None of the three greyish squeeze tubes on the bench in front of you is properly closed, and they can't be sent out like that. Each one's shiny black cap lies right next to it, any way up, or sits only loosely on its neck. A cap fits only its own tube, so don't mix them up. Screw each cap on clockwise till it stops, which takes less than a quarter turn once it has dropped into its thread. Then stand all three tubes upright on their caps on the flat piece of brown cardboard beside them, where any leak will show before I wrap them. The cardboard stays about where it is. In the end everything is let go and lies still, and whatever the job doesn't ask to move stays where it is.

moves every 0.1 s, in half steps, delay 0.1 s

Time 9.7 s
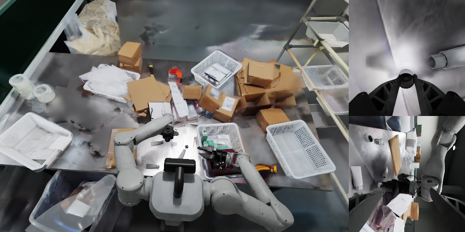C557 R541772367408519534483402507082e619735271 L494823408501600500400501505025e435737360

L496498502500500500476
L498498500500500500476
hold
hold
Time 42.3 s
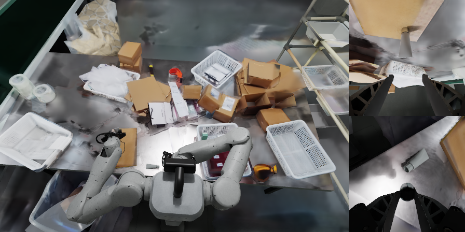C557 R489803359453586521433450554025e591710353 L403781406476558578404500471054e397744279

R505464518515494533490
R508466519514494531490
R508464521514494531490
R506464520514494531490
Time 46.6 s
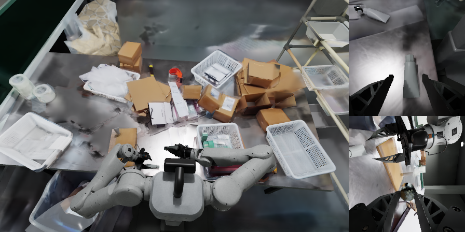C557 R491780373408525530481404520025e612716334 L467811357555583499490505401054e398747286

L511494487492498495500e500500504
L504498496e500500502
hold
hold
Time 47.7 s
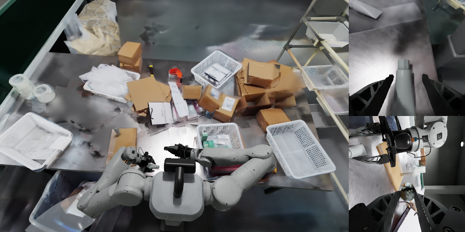C557 R491780373408525530481404520025e612716334 L473822354558581495491500400054e402754287

L500498506
L500498504
hold
hold
L502502504500500500460
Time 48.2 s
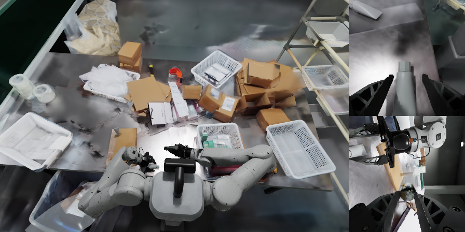C557 R491780373408525530481404520025e612716334 L474822355559581495491500400054e403755287

L502504502500500500460
L500504500500500500460
L500502500500500500475e494494504
L500502500500500500475e494494504
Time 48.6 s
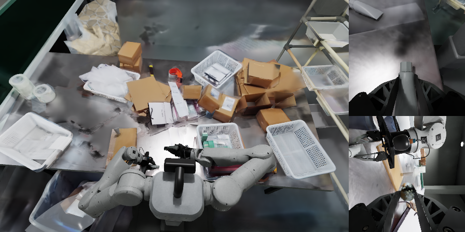C557 R491780373408525530481404520025e612716334 L474822355559581495491500400026e403755288

L498502498500500500475
L498492500
L500482502
L505460514508504497490
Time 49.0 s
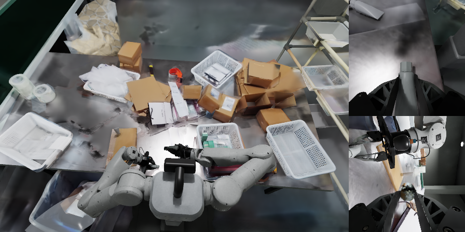C557 R491780373408525530481404520025e612716334 L474821356559581495492500400026e402754288

L508444523516506495490e479474510
L511426537523508492490e477472510
L511416545529510490490
L516410555533510487490
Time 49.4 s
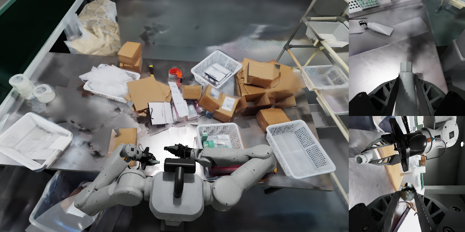C557 R491780373408525530481404520025e612716334 L476806363564577505487517402026e400751290

L516412557531508488490
L516418553529508490490
L516426549527508490490
L513442539521506492490
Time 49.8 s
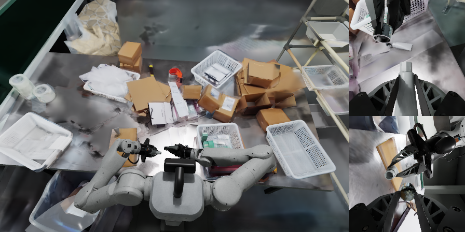C557 R491780373408525530481404520025e612716334 L479792372569571514484535408026e399751291

L510456531515504493490
L509474515508502495490
L502490506e494492504
L502496502e494490502
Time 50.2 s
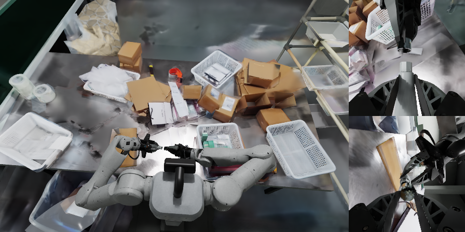C557 R491780373408525530481404520025e612716334 L480786377572567519483543411026e399751294

hold
L504498498
L502498498
hold
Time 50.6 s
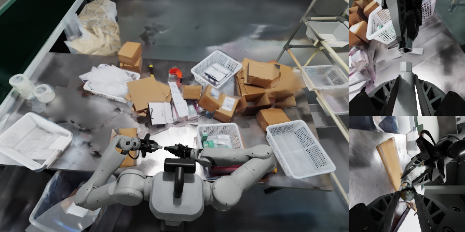C557 R491780373408525530481404520025e612716334 L480785377572567519483543412026e399750294

hold
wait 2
R492504503
R486508505
R488508507
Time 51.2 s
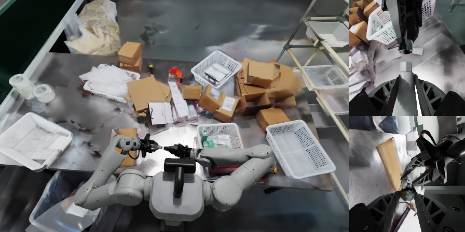C557 R490781373408525529481404520025e612716335 L480785377572567519483543412026e399750294

R490506507
R488504507
R486504507
R492504507
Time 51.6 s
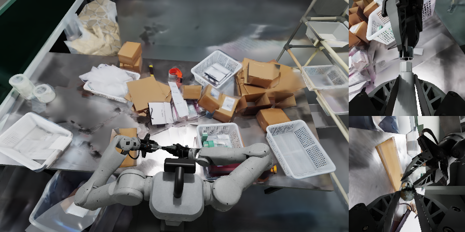C557 R487782373408525529481404520025e610717337 L480785377572567519483543412026e399750294

R494504504
R492504505
R490504505
R490502505
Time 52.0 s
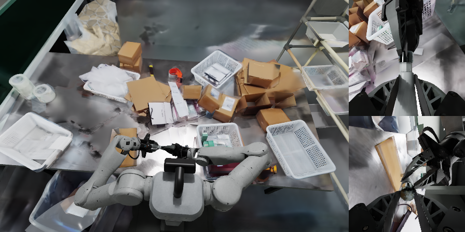C557 R486782374408525529481404520025e609718338 L480785377572567519483543412026e399750294

R492502505
R492502505
R492502505
R492502505
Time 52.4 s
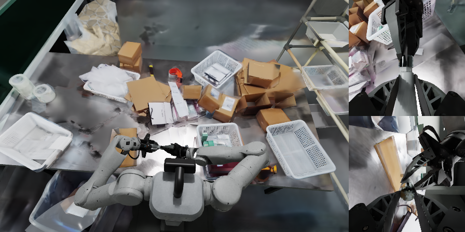C557 R484783375408525529481404520025e607719339 L480785377572567519483544412026e399750294

R492502505
R492502503
R492502503
R490502503
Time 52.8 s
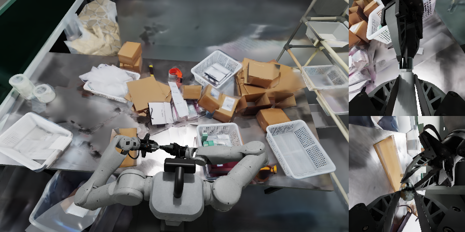C557 R483783375408525530481404520025e606719340 L480785377572567519483544412026e398750294

R490500503 L504498498
R490500501 L506496498
R490500501 L508496495
R492500501477506510490 L510496495
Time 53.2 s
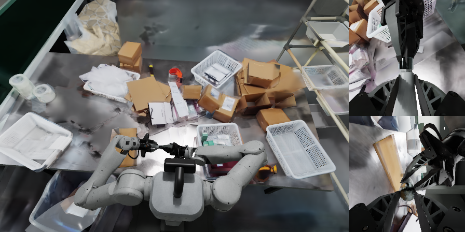C557 R483784376408525530481404521025e606720341 L479786378571568520484543411026e398750294

R494498498451512518490 L512494493
R496498498445512518490 L512494493
R496498498447512518490 L510494493
R498498498447514518490 L510494495
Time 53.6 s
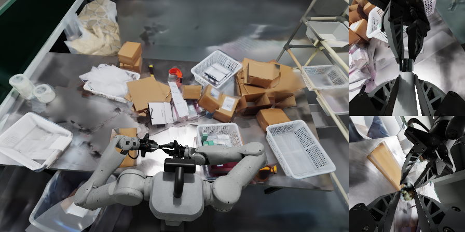C557 R482784376408524530494415553025e606722340 L479786378571568520483543411026e398750294

R498498498445514518490 L510494495
R498498498447514518490 L508496495
R498500500447514516490 L506496498
R498500500445514516490 L506496498
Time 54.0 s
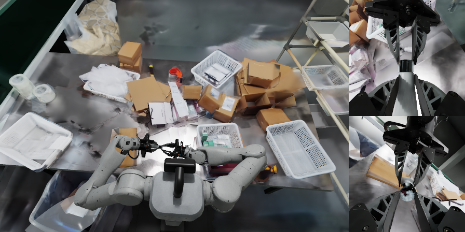C557 R482783376408524530511444582025e607724338 L479786378571567519483543411026e398750294

R498498500447514518490 L506496498
R498500498447514518490 L506496498
R496500498445514518490 L506496498
R496500498445514518490 L506496498
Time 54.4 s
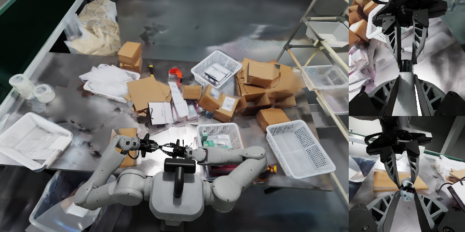C557 R482783376408524530526484595025e608726336 L479786378571567519483543411026e398750294

R498498498447514518490 L506496498
R498498498447514518490 L506496498
R498500498447514516490 L506496498
R500500500500500500490 L506496498
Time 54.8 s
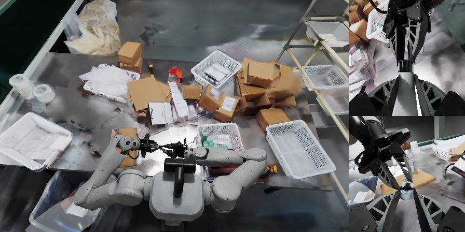C557 R482783376408524530536527589026e609728334 L479786378571567519483543411026e398750294

R500500500500500500490 L506496498
R500502500484504505490 L504496498
R500500500494502500490 L504496498
L504496498
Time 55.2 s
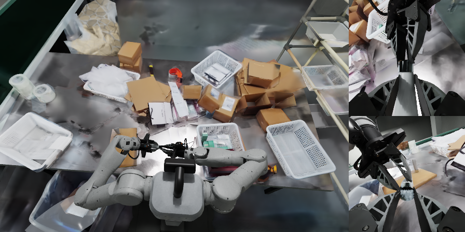C557 R482783376408524530537531588025e609729334 L480786377571567519483543411026e398750294

L504496500
R500502500488502505490 L504498500
R500502500477506508490 L504498498
R500500500500500500490
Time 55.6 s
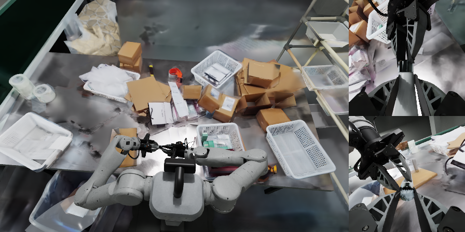C557 R482783376408524530537537585026e609729334 L480785377572567519483543411026e398750294

R500500500500500500490
R500500500492502503490
hold
hold
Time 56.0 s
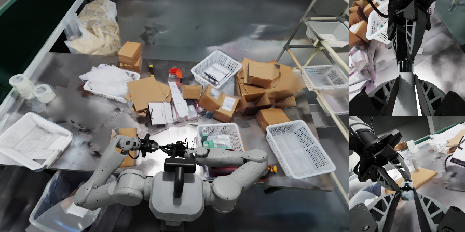C557 R483783376408524530537539584025e610729333 L480785377572567519483543412026e398750294

hold
R500502500500500500536
R500502500500500500536
R500502500498500500528
R500500500500500500509 L496502502
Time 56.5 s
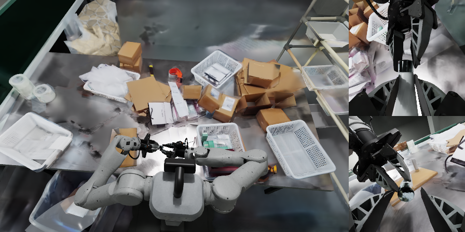C557 R483783376408524530537540584055e610729333 L481785377572566519483544412026e399750294

L496502502
L496502502
L496502502
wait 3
L498502502e500500500
L493508509502498504490e500500500
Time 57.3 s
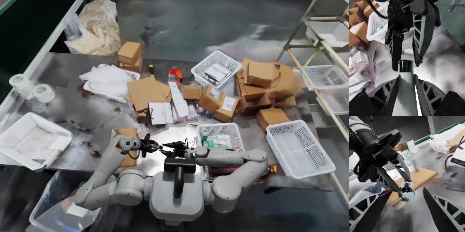C557 R483783376408524530537539584059e610729333 L480785377572567519483544412026e399750294

L485518515507496510490e500500500
L478526524509494511490e500498500
L470532526509494515490e498498500
L460540533510494519490e498498502
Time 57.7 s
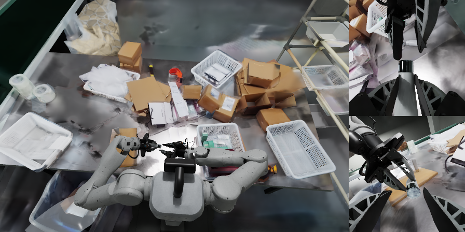C557 R483783376408524530537539584059e610729333 L476789381566571525483547413026e399750294

L453542538514492521490e500500502
L445544544518492525490e500498500
L439546543516492529490e498498500
L433546543518492531490e498498502
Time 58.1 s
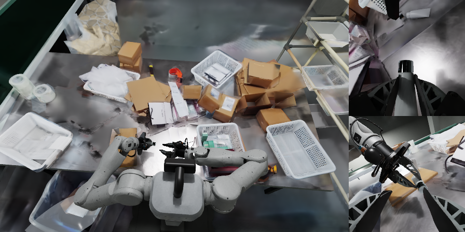C557 R483783376408524530537539584059e610729333 L465799390551578537479553418026e398750294

L429540548521494533490e498498500
L427540544521498535490e498498500
L425532544523500536490e498498500
L425526544523500538490e498498500
